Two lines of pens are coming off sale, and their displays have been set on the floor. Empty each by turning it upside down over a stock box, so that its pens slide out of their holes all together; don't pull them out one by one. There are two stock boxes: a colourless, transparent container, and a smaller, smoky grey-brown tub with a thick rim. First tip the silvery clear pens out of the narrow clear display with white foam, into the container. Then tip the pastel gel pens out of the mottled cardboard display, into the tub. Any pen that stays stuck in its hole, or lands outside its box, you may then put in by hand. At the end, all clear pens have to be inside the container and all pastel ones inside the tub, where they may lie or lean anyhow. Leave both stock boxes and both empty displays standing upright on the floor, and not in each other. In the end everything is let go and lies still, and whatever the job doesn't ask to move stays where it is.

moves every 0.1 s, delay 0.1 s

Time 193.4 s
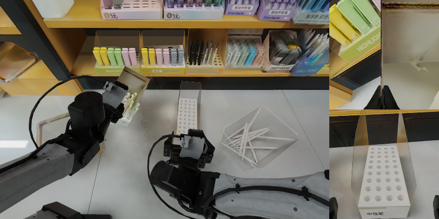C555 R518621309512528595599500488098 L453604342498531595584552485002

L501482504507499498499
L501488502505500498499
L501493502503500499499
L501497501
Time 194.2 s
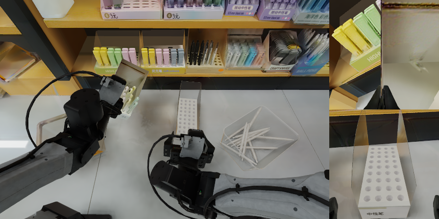C555 R518621309512528595599500488098 L452599343497524597585551490002

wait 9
L495496499500500505499
L490491499500499509499
L483484497501497516499
L477478496501496522499
L474477494500494526499
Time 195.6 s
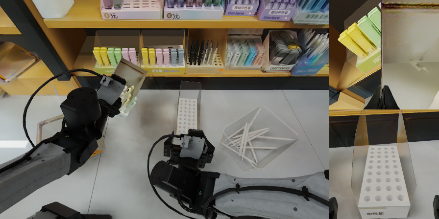C555 R518621309512528595599500488098 L451596343495522597581559491002

L472480492498491528499
L473484490496489528499
L472486489495487528499
L473487487493484527499
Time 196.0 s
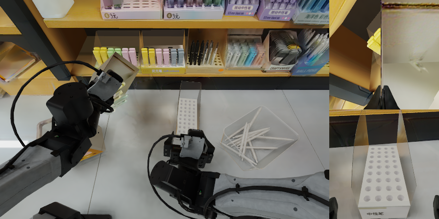C555 R518621309512528595599500488098 L445587341485516598565576497002

L474486485492483526499
L474486483491481525499
L474488481489481524499
L473490479487479523499
